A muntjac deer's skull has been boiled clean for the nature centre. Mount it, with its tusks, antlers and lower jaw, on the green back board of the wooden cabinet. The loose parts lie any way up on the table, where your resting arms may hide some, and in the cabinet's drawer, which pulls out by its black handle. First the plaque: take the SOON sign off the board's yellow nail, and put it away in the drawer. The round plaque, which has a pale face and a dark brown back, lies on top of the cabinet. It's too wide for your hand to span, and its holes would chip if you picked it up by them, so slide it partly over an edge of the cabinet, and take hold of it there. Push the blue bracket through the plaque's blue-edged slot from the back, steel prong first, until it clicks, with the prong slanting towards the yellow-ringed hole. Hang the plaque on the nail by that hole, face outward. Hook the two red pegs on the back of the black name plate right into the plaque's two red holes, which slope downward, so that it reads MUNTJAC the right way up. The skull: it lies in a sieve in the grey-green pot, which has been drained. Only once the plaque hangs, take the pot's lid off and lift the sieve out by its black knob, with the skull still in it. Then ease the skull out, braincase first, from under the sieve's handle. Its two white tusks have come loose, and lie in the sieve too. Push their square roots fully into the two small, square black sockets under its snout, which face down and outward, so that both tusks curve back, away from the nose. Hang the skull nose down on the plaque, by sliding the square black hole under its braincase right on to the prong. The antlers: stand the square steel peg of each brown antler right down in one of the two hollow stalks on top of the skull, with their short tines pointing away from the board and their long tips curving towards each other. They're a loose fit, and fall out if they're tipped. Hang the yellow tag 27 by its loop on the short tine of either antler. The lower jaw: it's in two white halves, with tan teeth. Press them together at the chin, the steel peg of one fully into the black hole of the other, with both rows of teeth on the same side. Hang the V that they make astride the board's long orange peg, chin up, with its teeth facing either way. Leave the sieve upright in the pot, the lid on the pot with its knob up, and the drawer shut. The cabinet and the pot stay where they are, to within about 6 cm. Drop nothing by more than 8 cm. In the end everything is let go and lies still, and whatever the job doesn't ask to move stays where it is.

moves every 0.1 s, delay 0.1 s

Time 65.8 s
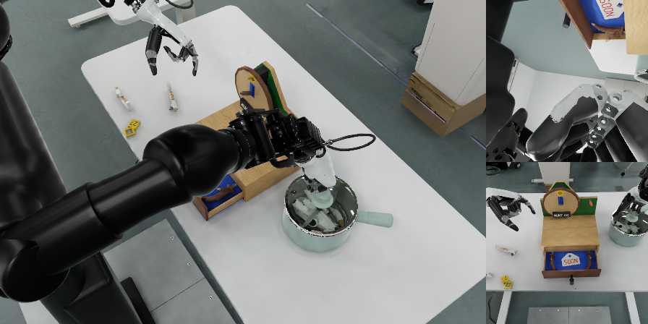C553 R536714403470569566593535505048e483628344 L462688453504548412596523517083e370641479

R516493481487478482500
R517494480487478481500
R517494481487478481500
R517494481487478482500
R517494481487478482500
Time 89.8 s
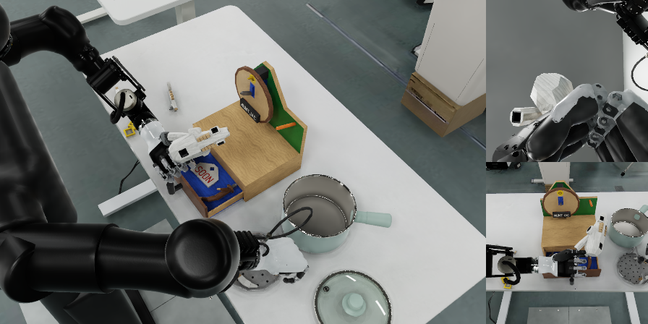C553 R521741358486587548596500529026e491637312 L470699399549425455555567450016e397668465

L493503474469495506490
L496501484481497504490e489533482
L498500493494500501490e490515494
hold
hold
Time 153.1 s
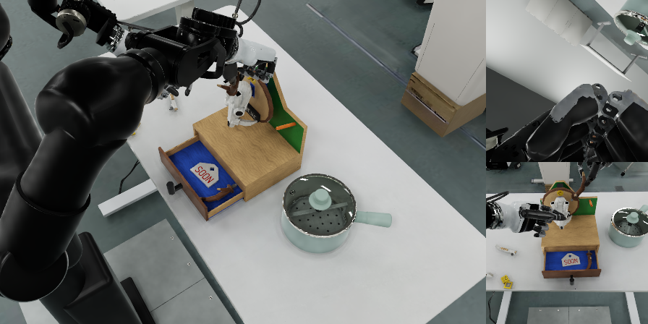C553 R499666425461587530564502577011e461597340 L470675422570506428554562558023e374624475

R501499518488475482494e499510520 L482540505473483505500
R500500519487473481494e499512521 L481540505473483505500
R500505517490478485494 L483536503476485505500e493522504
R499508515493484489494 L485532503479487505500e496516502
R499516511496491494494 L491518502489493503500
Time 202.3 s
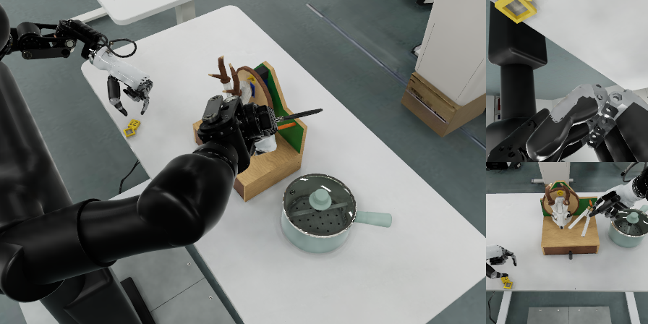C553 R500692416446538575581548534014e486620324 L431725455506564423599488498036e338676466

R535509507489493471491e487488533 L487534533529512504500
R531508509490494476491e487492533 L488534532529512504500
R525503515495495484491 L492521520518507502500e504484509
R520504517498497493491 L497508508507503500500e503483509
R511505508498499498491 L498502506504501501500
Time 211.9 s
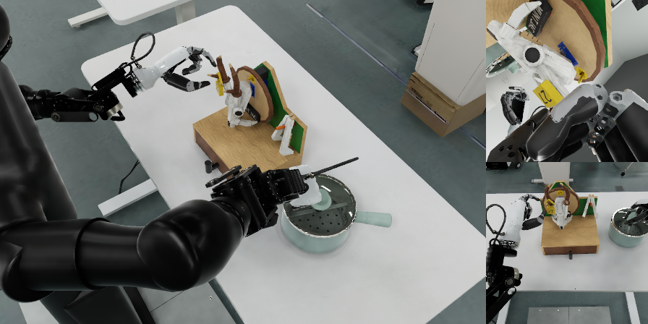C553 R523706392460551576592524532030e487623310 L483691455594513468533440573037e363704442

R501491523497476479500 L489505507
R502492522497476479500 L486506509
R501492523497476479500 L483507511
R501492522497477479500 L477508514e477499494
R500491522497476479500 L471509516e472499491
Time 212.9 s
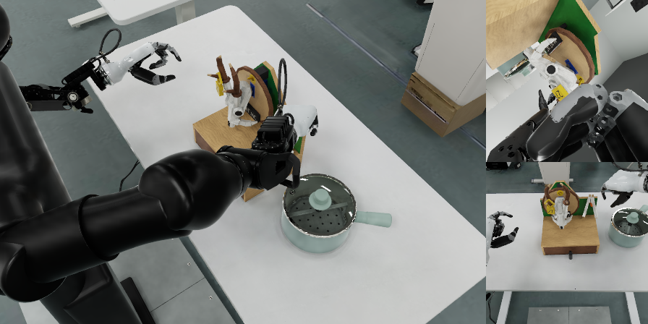C553 R526697413471590532529476593032e486621328 L459698469594513467533440572037e341699441

R501493522497477479500e499507516 L494503504
R501494523496475477500e500510517
R502495523496473476500
R501499522497477479500 Le502504491
R501503519497481483500 Le502505489
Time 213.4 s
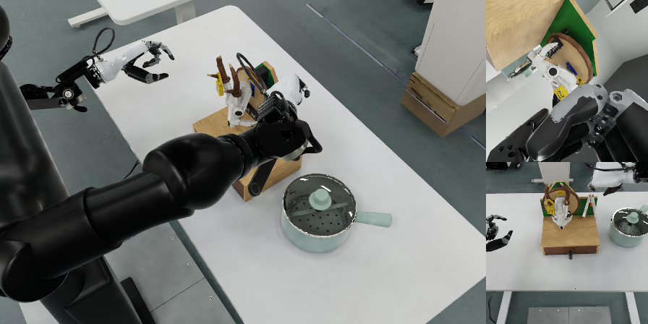C553 R527692424500598520475481595032e485625336 L456699471594513468534440572037e338699438

R499513514497488490500
R500521509498495496500e504524506
R499517504e505518500
R502511497
R500504498
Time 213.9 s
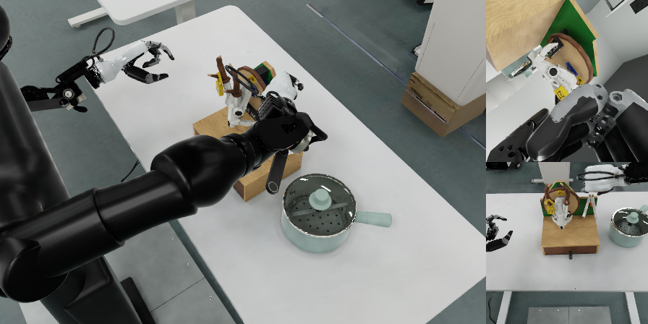C553 R528697429511598518459488590032e486633341 L456700471594513468533440573037e339701436

R499502499
R499502500
hold
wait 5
R500507501
R501514502
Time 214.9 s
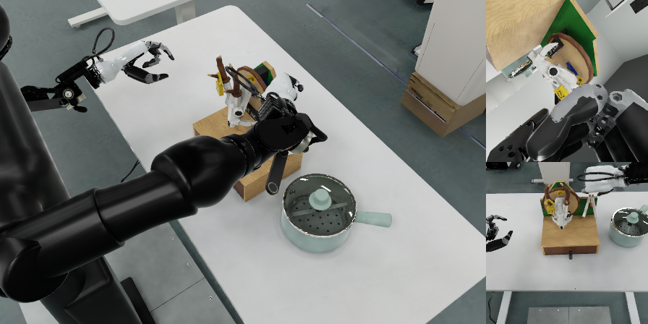C553 R528697429511598518459488590032e486633341 L456699470594513468533440573037e339701436

R501517502
R500516503
R499513502
R499510502e503514497
R500507501e503512495
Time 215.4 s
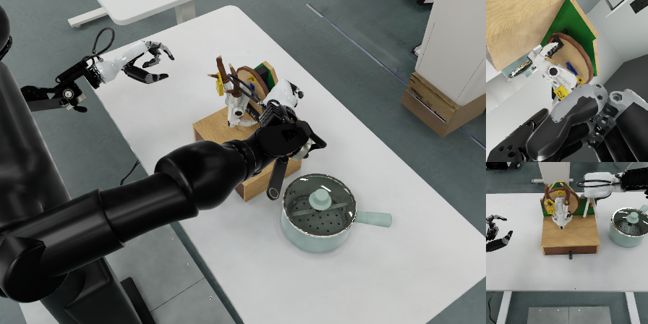C553 R528703431511598518458488590032e486638343 L456699470594513468533440573037e339701436

R504507496
R502503497500501500465
R501500499501500500465
R501500499501500500483
R501500499500500500483
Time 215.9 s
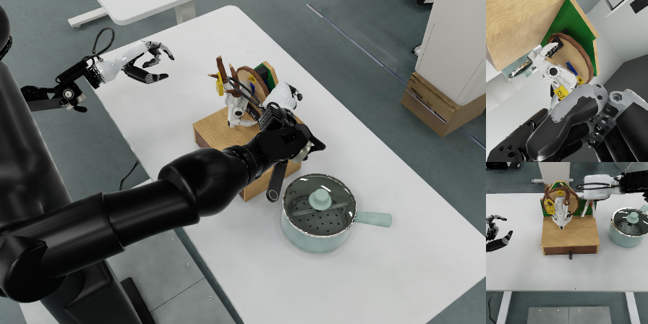C553 R529706430511598518459488590023e487641342 L456699470594513468533440573037e339701436

R500499500500500500483
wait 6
R501500499500500500520
R501500500500500500520
R501500500500500500510
hold
hold
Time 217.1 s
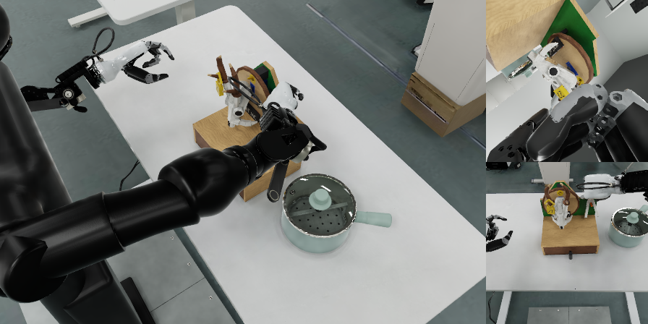C553 R529705430511598518459488590031e487641342 L456699470594513468533440573037e339701436

hold
hold
R498494499
R497487498
R500479495
R501476494
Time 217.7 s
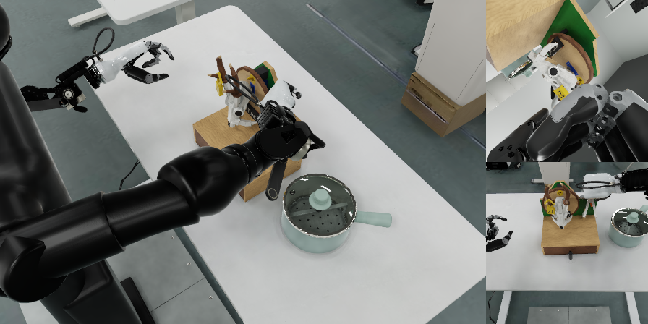C553 R527703430510598517458488590031e487639340 L456699470594513468533440573037e339701436

R498481481499502502500
R495487469498504503500e506480464
R495494464498505504500e506485460
R494501463498505505500
R488508461497506505500
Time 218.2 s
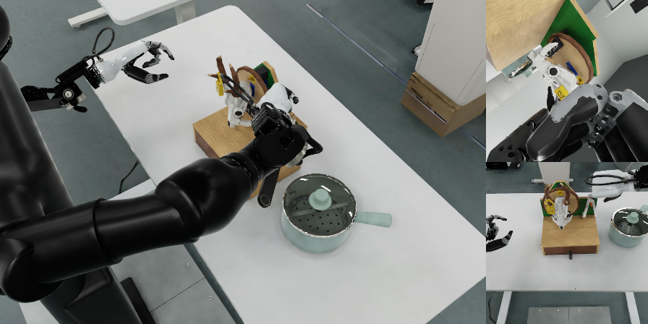C553 R523698418505599514462489592031e489630328 L456699470594513468533440573037e339701436

R483512459496506506500
R481515459496506507500
R481517460496507507500
R480517461496507507500
R480517463496506507500
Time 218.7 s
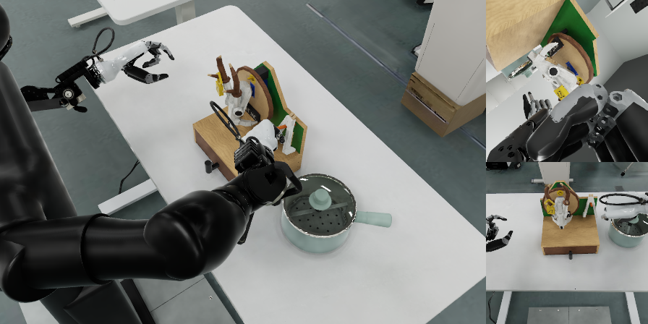C553 R513706398494600506473492596031e488625313 L456699470594513468533440573037e339701436

R490509479498503504500e498503481
R499501493e500504491
R502501497
R502501497
R501501498
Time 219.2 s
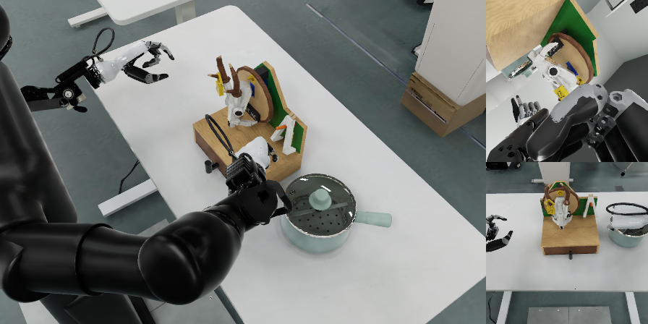C553 R509709391489599504477493597031e487626306 L456699470594513468533440573037e339701436

hold
hold
hold
hold
hold
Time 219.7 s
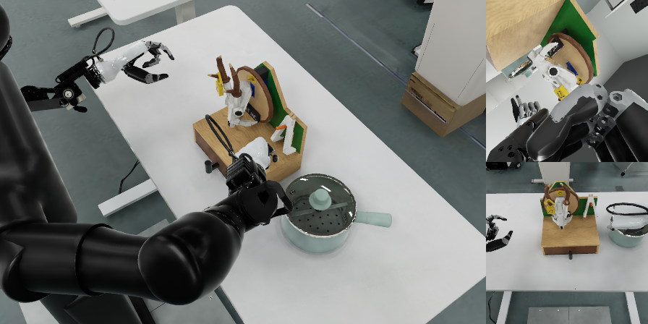C553 R509709391489599504477493597031e487626306 L456699470594513468533440573037e339701436

hold
hold
hold
hold
hold
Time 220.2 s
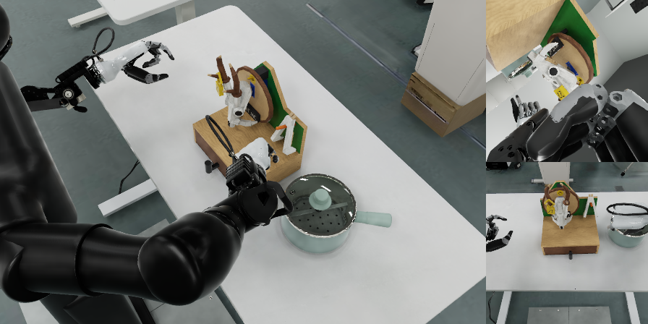C553 R509709391489599504477494597031e487626306 L456699470594513468533440573037e339701436

hold
hold
hold
hold
hold
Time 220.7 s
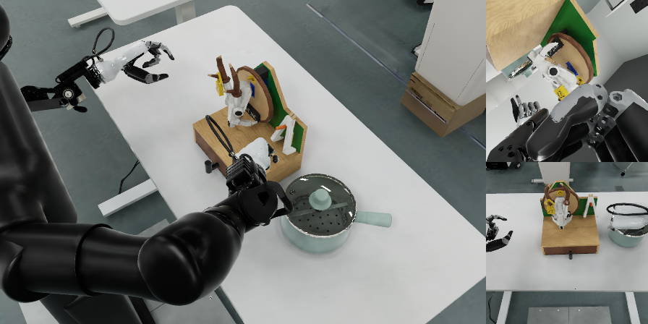C553 R509709391489599504477494597031e487626306 L456699470594513468533440573037e339701436

done
